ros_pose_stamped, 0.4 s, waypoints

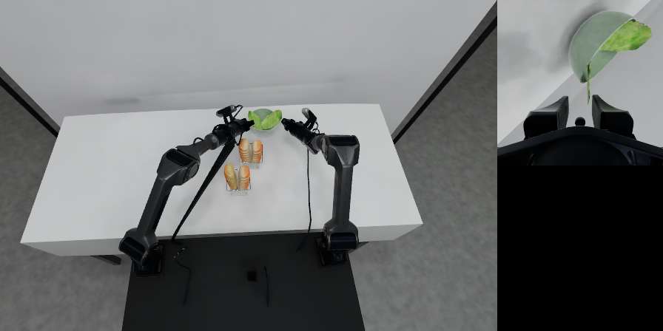R 563 -226 93, 82 40 -42, 2 71 71, 27. L 555 -31 100, 69 -34 -64, 0 88 -48, 30. Camera -190 -13 1071, 48 -3 -87, -5 -100 1
right_pose: {position: {x: 0.5630, y: -0.2259, z: 0.0931}, orientation: {x: 0.184, y: 0.823, z: 0.335, w: 0.421}}
right_gripper: {position: 0.0271}
left_pose: {position: {x: 0.5551, y: -0.0308, z: 0.0995}, orientation: {x: -0.093, y: 0.900, z: -0.228, w: 0.359}}
left_gripper: {position: 0.0302}

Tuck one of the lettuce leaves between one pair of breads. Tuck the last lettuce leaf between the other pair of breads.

right_pose: {position: {x: 0.5677, y: -0.2209, z: 0.1054}, orientation: {x: 0.170, y: 0.813, z: 0.351, w: 0.433}}
right_gripper: {position: 0.0256}
left_pose: {position: {x: 0.5595, y: -0.0381, z: 0.1115}, orientation: {x: -0.084, y: 0.893, z: -0.240, w: 0.372}}
left_gripper: {position: 0.0292}
